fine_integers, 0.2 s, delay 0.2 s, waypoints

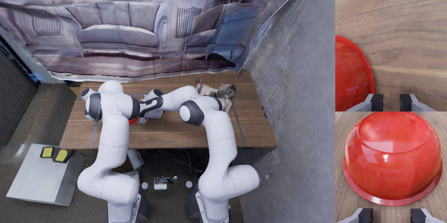R 555 190 25, 0 50 -87, 100 1 0, 38. L 554 401 24, 0 -33 -94, 0 94 -33, 17. Camera -163 11 1124, 56 -2 -83, -3 -100 0
55538,19035,2518,-19209,-19306,-5136,3817,55381,40141,2427,-24,30935,-5309,1717

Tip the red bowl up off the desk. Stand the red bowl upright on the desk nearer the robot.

55550,18697,2438,-19229,-19324,-5180,4004,55352,40429,2486,-51,30984,-5314,1760
